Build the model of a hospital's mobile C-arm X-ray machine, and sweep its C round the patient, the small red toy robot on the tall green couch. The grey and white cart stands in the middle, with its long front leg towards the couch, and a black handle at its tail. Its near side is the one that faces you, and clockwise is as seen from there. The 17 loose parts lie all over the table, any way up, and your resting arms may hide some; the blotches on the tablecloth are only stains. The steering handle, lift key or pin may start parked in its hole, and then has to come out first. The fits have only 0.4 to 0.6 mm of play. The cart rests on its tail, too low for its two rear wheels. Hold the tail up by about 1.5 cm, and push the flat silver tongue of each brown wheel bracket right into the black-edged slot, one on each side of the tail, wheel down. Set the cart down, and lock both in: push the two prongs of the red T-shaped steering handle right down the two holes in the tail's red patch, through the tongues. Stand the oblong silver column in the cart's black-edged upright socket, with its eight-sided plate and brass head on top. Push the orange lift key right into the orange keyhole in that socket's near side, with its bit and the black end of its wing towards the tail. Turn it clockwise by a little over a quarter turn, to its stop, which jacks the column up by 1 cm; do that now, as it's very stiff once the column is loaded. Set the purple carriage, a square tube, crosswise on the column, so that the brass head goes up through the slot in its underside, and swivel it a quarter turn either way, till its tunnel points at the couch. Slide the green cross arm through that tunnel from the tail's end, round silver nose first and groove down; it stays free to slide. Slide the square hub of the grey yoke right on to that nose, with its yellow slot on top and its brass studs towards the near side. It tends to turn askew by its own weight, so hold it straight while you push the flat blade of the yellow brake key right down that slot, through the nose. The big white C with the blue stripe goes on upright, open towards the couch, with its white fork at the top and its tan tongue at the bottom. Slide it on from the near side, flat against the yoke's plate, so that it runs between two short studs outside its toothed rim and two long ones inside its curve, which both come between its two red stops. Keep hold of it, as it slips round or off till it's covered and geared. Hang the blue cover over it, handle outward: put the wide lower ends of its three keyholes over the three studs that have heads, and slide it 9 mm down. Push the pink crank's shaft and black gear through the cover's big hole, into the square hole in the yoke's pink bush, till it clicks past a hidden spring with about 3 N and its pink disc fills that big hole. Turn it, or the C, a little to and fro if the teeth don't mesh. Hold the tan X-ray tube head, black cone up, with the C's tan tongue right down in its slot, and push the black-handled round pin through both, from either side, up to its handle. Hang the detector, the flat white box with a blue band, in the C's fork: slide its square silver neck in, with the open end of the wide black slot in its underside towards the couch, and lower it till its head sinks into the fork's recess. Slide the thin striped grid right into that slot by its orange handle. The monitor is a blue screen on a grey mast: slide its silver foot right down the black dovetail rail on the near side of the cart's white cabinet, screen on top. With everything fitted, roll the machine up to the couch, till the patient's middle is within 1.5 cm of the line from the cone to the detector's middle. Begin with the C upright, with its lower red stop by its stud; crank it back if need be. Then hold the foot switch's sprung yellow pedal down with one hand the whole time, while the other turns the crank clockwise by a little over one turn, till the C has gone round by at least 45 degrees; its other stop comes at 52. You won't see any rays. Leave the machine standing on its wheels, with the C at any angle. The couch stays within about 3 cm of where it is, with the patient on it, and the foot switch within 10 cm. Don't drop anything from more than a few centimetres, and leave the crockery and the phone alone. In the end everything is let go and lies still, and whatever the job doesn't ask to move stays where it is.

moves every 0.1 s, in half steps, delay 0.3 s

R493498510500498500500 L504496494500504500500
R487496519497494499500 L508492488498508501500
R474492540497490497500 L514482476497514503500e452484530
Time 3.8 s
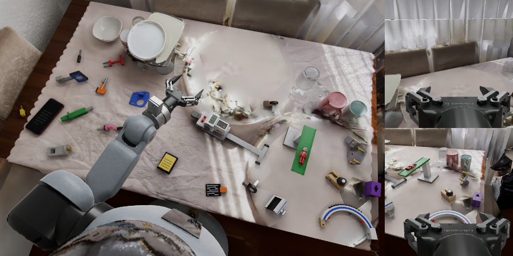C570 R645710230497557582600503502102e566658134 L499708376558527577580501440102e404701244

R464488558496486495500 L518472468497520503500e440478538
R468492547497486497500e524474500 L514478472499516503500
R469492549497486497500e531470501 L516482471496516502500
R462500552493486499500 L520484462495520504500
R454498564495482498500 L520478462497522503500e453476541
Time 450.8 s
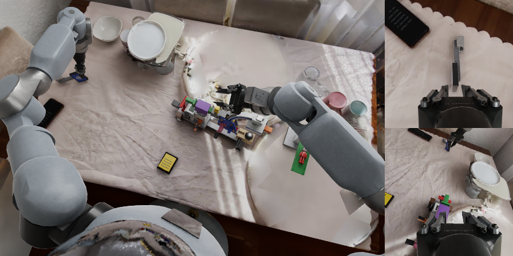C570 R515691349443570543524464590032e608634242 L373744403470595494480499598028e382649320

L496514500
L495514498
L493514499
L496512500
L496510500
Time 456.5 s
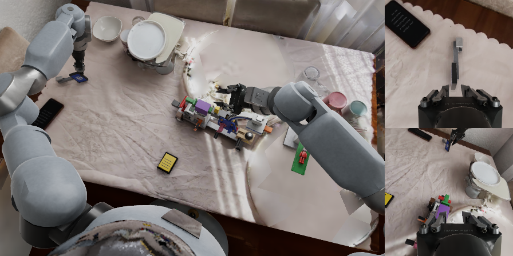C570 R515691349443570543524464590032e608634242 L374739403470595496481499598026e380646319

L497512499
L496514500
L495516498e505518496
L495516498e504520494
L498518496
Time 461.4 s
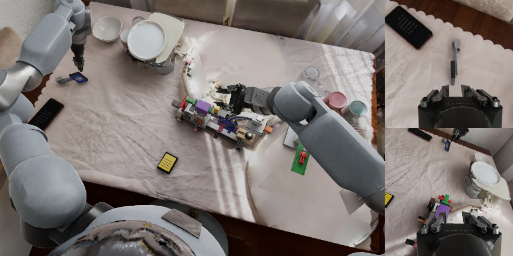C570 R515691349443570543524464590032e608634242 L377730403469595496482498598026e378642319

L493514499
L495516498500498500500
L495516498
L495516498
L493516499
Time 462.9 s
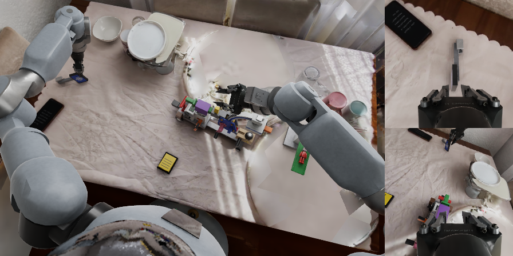C570 R515691349443570543524464590032e608634242 L373739402469595497481497598026e378646317

L495514498
L495514498
L497508499
L500504500
L500502500500500500474
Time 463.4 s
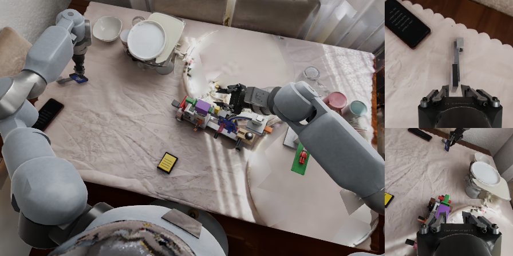C570 R515691349443570543524464590032e608634242 L373743402469595497481497598026e379648317

L500502500500500500474
L500502500500500500484
L500502500500500500490
L500502500500500500490
L499502498500500500490
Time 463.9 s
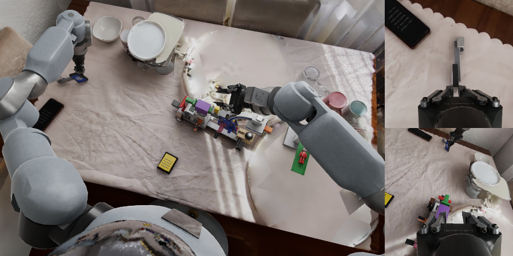C570 R515691349443570543524464590032e608634242 L372743402469595497481497598011e378648317

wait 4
L500494500
L500488500
L500472500501502502490
L500458504502506504490
L503456507503514507490
L508462508502522510490
L511470506504530514490
L511476506506536517490
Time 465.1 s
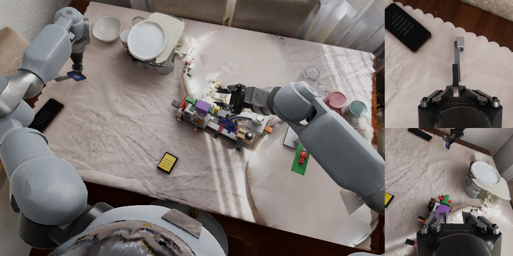C570 R515691349443570543524464590032e608634242 L372738402467595498483496599011e376646316

L514480507506538519490
L518482507506536519490
L521482508506534519490
L523482507507534521490
L526482508507536521490
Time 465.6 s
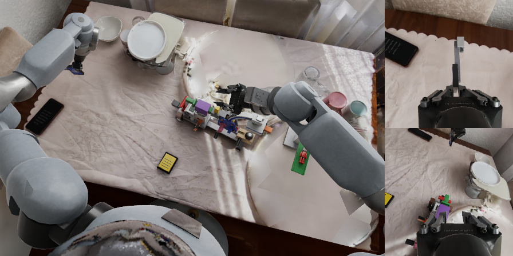C570 R515691349443570543524464590032e608634242 L374731403454588514514491599011e371641312

L527484506507534521490
L527484507509532520490
L531486506509532520490
L531484506510532522490
L534484507511532524490
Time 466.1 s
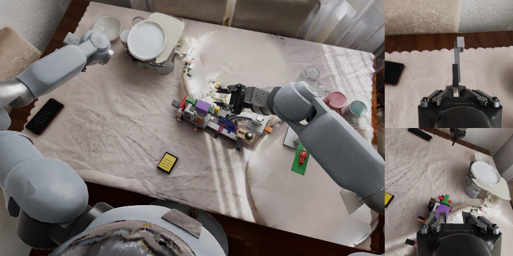C570 R515691349443570543524464590032e608634242 L379726406446576535544490589011e368638310

L536484506511532524490
L537486505510532522490
L537484505510530522490
L537482505512528523490
L539482504512528523490
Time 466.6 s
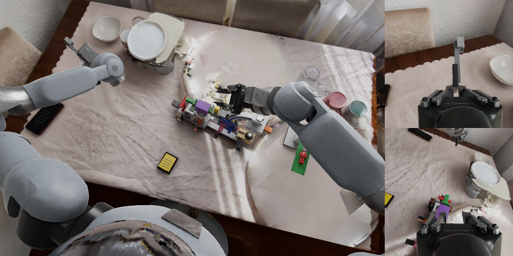C570 R515691349443570543524464590032e608634242 L386722408444560558569495572011e367638309

L542484501511528524490
L541480504512528523490
L543482503512528523490
L543480503513528525490
L544480500513528525490
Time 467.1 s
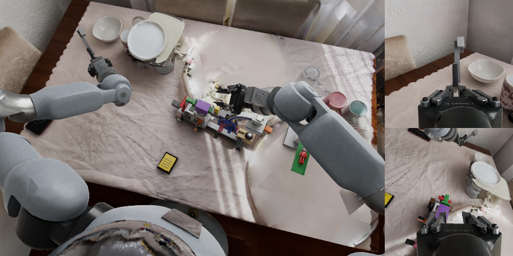C570 R515691349443570543524464590032e608634242 L396717410451540577585505552011e367639309

L542478501513526525490
L542478501513524525490
L544474500515526524490
L543474498515526524490
L543472498515524524490
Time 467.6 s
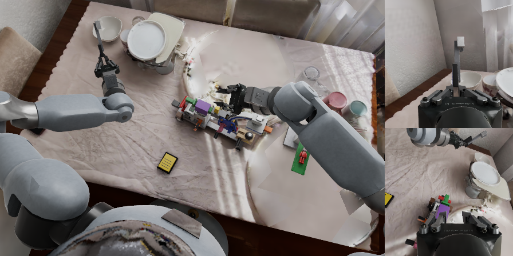C570 R515691349443570543524464590032e608634242 L407711411465519592593520531011e368640309

L543470498515524524490
L543470498518524525490
L540470497518524525490
L540470497518524525490
L542466496520524524490e492508488
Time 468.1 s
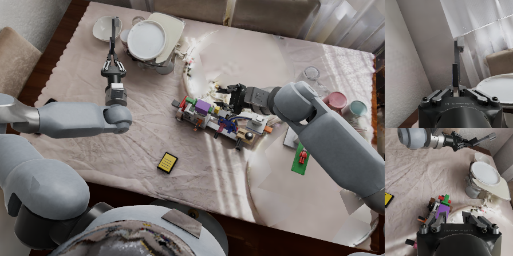C570 R515691349443570543524464590032e608634242 L419703410487499599592537513011e368642308

L540466495520522526490e492510486
L539466494521520523490
L543464494521522523490
L542468492521522523490
L540466491524520524490
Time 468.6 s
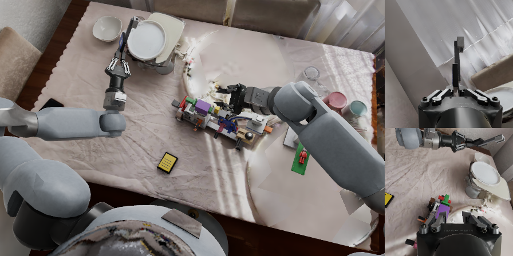C570 R515691349443570543524464590032e608634242 L430695408508483598584554502011e367642307

L542464490524520524490
L523478497513510514490
L502492504
L499496503
L499494503
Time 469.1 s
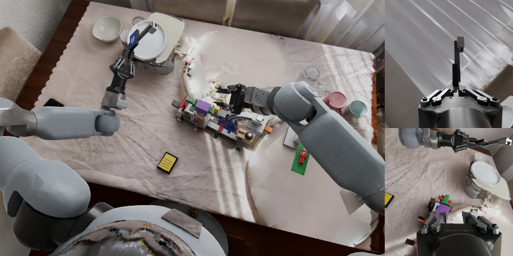C570 R515691349443570543524464590032e608634242 L442688405532469589571570499011e366642306

L499494503
L499494503
L501494502
L501494502e498506495
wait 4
L521486493510510509490
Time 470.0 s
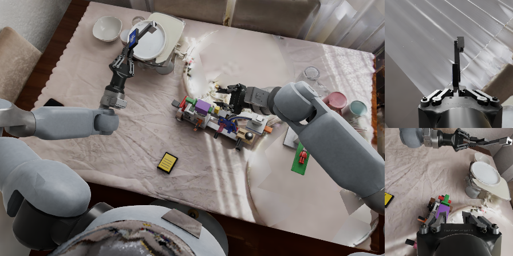C570 R515691349443570543524464590032e608634242 L441687405532469590571570499011e366642306

L539474485522518519490
L539472485525520522490
L537474484525518522490
L536474482527518521490
L536476482527518521490
L535478480527516521490e499508494
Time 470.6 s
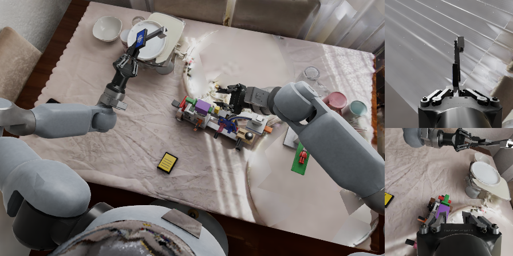C570 R515691349443570543524464590032e608634242 L451681401549460577561580502011e366642306

L536480477527516521490e499510494
L532482479529516520490
L532482479529514520490
L531482477530514519490
L532484473530516519490
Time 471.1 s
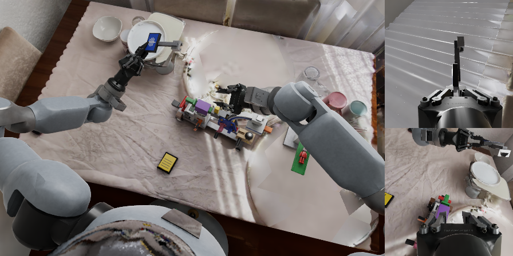C570 R515691349443570543524464590032e608634242 L463676393570455556545588514011e366643306

L528488474530514519490
L527490473530514517490
L528494470530514517490
L528496470530514519490e502506499
L527498466530514519490e501506497
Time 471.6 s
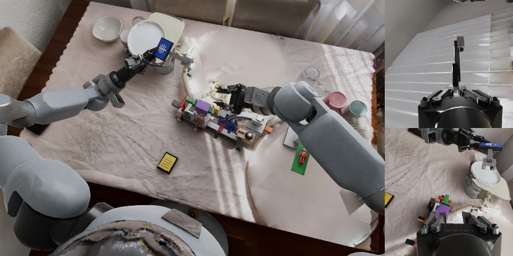C570 R515691349443570543524464590032e608634242 L471673386583457534534589531011e367643307

L523500468530514517490
L522506466530514517490
L521502469531514517490
L520506467531516517490
L518508468531516517490
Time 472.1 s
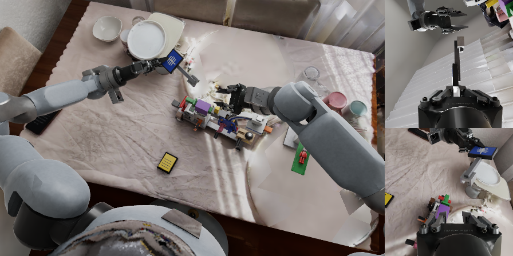C570 R515691349443570543524464590032e608634242 L480674374594467508524582552011e368643308

L518510468530514517490
L518512466530514517490
L516512462531516515490
L517514464531518515490
L515516465531518515490
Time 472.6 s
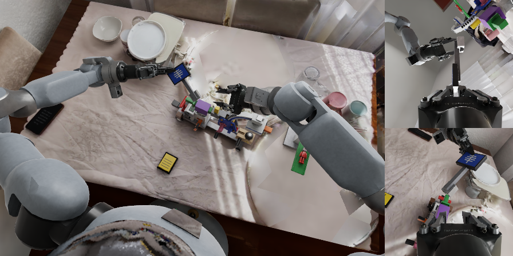C570 R515691349443570543524464590032e608634242 L485678364598484487520568571011e369641310

L514514467531518515490
L510516469531518515490
L509514472530518513490
L508514474530518513490
L509512476532518512490
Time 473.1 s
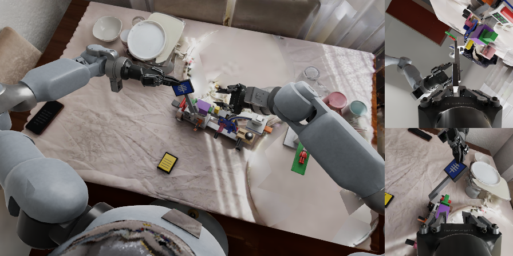C570 R515691349443570543524464590032e608634242 L488683355595505469525549584011e369639311

L506510480533518510490
L505510482533518510490
L504510485533518510490
L503506488533518510490
L502504490532518508490
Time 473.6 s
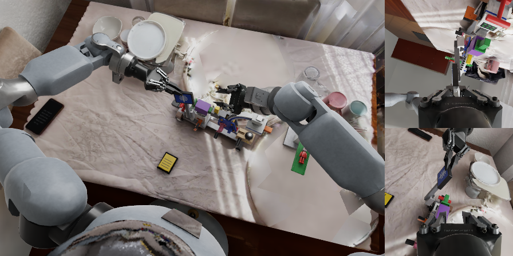C570 R515691349443570543524464590032e608634242 L489689349587527458535527590011e370637313

L501504493531518506490
L500508496527514506490
L503510497521510504490
L503506497512506501490
L500506500
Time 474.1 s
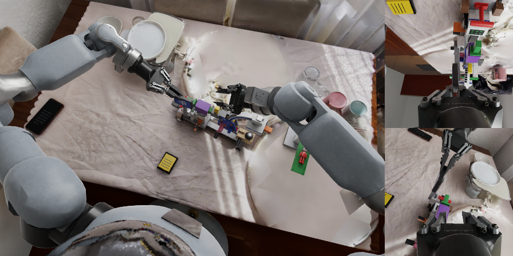C570 R515691349443570543524464590032e608634242 L489692347578545456546507588011e371636314

L500510500503502501490
L500514500
L500510500
L499508503
L499508503
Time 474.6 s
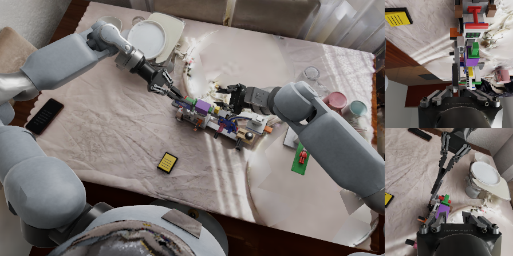C570 R515691349443570543524464590032e608634242 L489694346575550456550500587011e371636315

L499506503
L498504501
hold
hold
L499504503
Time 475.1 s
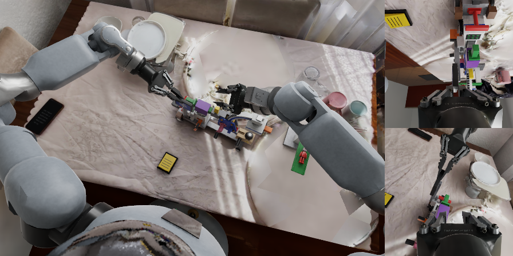C570 R515691349443570543524464590032e608634242 L489696346575550456550500586011e372636315

L497504503
L497506503
L497508503
L496512502
L498512501
L498512501
L500510500
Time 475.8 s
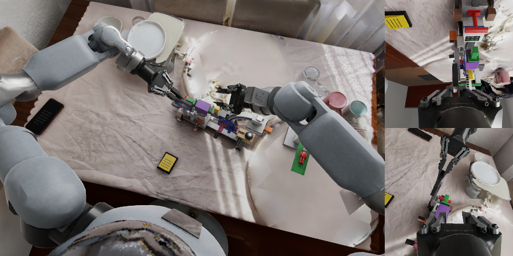C570 R515691349443570543524464590032e608634242 L489697347575550457550500587011e372637315

L500508500
L500504500
hold
hold
hold
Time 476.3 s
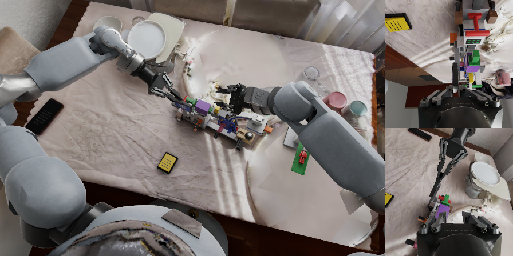C570 R515691349443570543524464590032e608634242 L489699347575550456550500587011e372637315

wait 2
L501502502
L501504502
L500506500
L500506500
L500506500
L502506499
L502506499
L500510500
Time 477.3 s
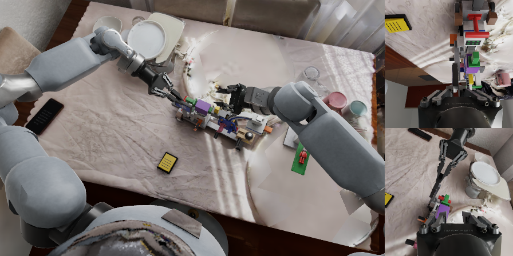C570 R515691349443570543524464590032e608634242 L489700347575550456550501587011e373638315

L500512500
L500514500
L500514500
L501514502
L501514502
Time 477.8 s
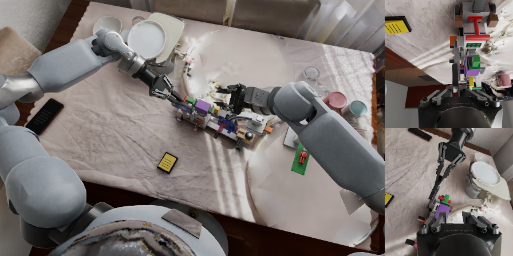C570 R515691349443570543524464590032e608634242 L489703347575550456550500587011e373639316

L498512501
L498512501e502492504
L500512500e502494505
L500510500
L501510502
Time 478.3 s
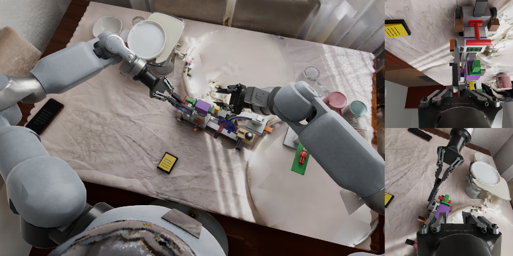C570 R515691349443570543524464590032e608634242 L489707347575550456550500587011e374639316

L500512500
L498510501
L498506501
L500506500
L500504500
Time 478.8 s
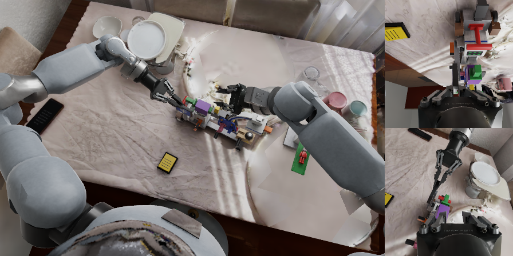C570 R515691349443570543524464590032e608634242 L489709347575550456550500587011e375639317

L500500500
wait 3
L500500500500500500516
L500500500500500500516
L500500500500500500513
hold
hold
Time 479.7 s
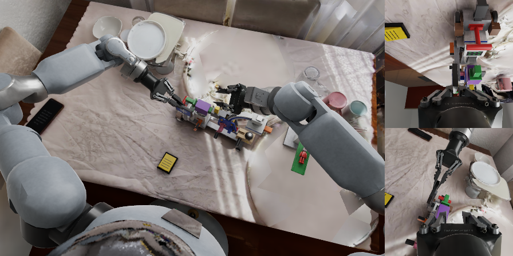C570 R515691349443570543524464590032e608634242 L489709347575550457550500587022e375639317

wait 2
R508494494 L496498502
R517488490501502502500 L495498502
R535474480502504504500 L486492508
R548464470502504504500 L478486514
R539472478 L484486514
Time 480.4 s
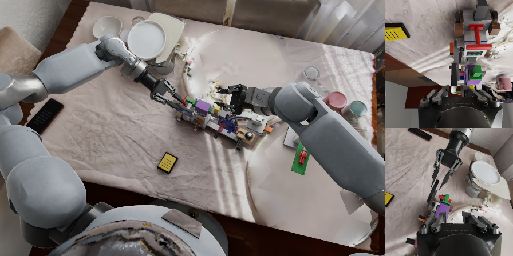C570 R517691348443570543524464590032e610633240 L489709347575550456550500587025e374639317

R539476478501504502500 L483488516
R545476469 L478488519503500501500
R559472465502506504500 L473486527503500503500
R561478464502506504500e516506432 L474498531505500506507
R562486462502506504500e513510431 L477514537508498512507
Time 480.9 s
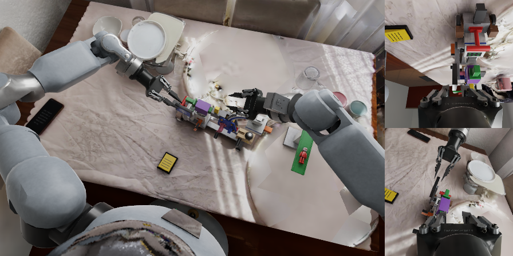C570 R528685341443568545528465589032e614631228 L484707349575550456550501586025e374638316

R560494462500506504500 L479520536508498512505
R535496476 L487510521505500506500
R536500477501502502500 L490526522506500508507
R547500468502504504500 L490544531508500514507
R566504462500508504500 L490552537510498517505e522500521
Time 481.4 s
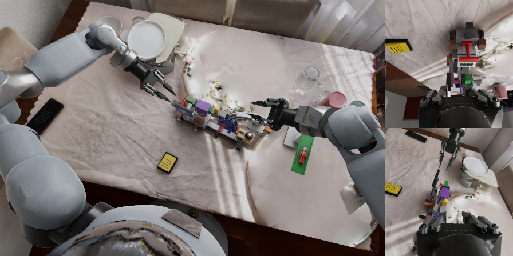C570 R542681334443566548533465588032e617631213 L479709356571558459550500587031e374637317

R539502474 L494530527507498510500e515492515
R537506475499502503500e498510461 L493534523507500510500
R547508468499504503500e496510451 L492550530508500514500
R567512464499508503500 L492558532508500514500
R542506477 L495534522506498508500
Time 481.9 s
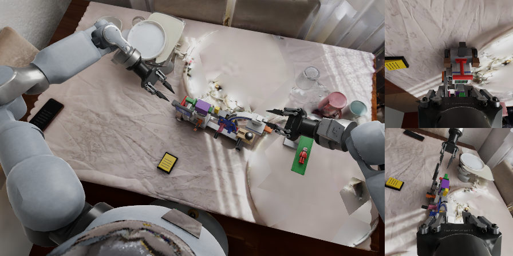C570 R553681327443565550537465586032e618630201 L476718363564568464550499587038e378638320

R540508478501504502500 L493528518503498507500
R548510470502504504500 L494534520504500509500
R565518460500508504500 L494542520506500508500
R541512475 L496524515504498505500
R540516476 L497514508e508490508
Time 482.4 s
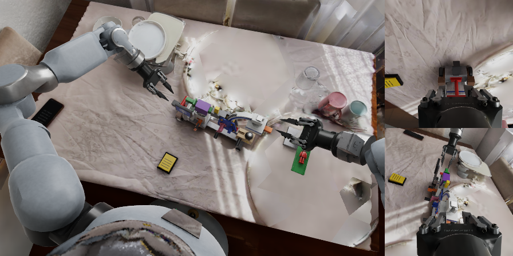C570 R566684318443563553541465584032e617630190 L475731369556576468550500586038e382640323

R547518468499502503500 L498514505502500504500e509488509
R566526462498508505500 L496514506
R541518475499506503500e493506475 L501506506
R539520474499504503500e492508477 L498502505
R548520470500504504500
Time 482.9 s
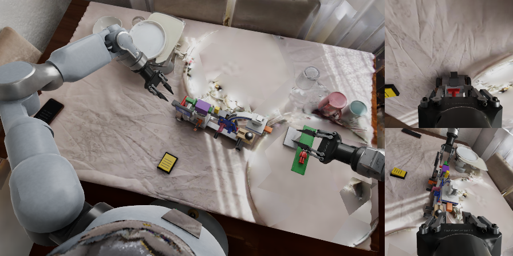C570 R579687311444561556545466583032e615629182 L474736371553579470550499587038e385640325

R567528464499508503500
R540518478
R537522475499504503500 Le502488505
R543526470500504504500 Le502486505
R564538461497508503500
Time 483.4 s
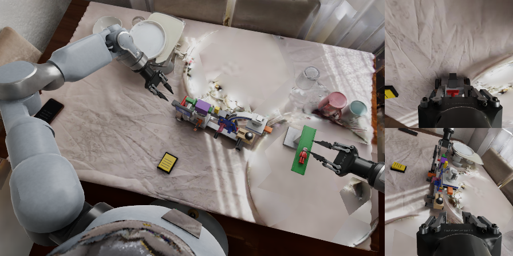C570 R590691305445560558549467581032e613628176 L474736371553579470550499587038e386640326

R540524476
R538528477499504503500
R542532472500502504500
R557546461497506503500
R536528477
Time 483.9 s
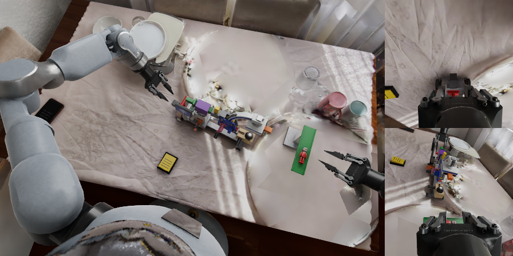C570 R600696299445558560552467579032e612628173 L474736371553579470550499587038e386638326

R532534479
R538540477499504503500
R546550471497506503500
R530536480
R522530486e499520503 Le502488504
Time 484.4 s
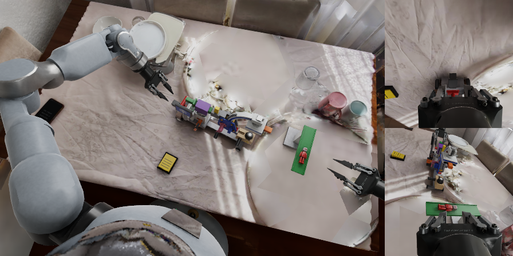C570 R611705292446557562555468577032e612629173 L474736371553579470550499587038e386638326

R518528486499502503500e499520503 Le502488505
R520528487
R517522490
R513516494501502502500
R508514494
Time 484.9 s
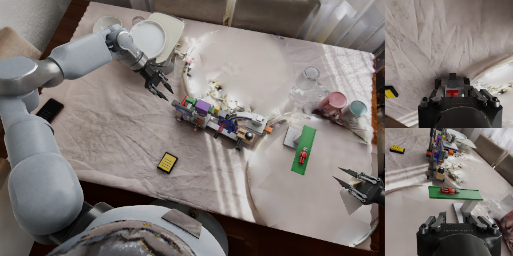C570 R618713287447557562557470576032e612632174 L474736372553579470550499587038e386637327

R504510494
R505510496
R505512496
R506514493
R506512493
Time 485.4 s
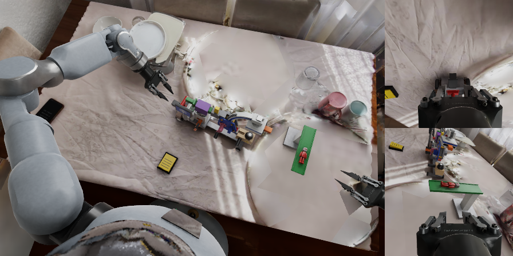C570 R621715286447557563558470576032e612633175 L474736372553579470550499587038e386637327

R502510495
R499506498
R496504500
R497502499
hold
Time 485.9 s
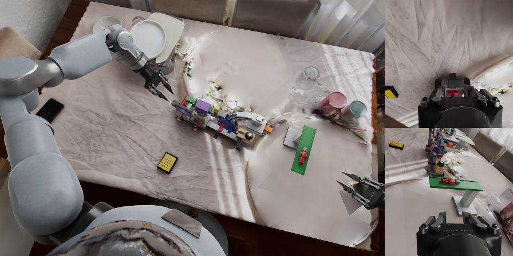C570 R622717285447557563558470575032e612634175 L474736372553579470550499587038e386637327

R497502499
R497502499
R497502499
R497502499
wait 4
L503506497
L506510495
L506510493
L507512490
L507514490
L507516490
L509514490
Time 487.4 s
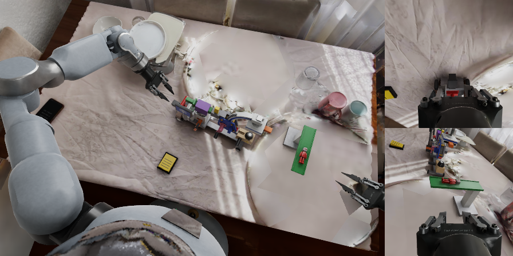C570 R622717285447557563558470576032e612634175 L475737372554579471549499587038e387637327

L507514490
L505512491
L507514490
L509514491
L509516490
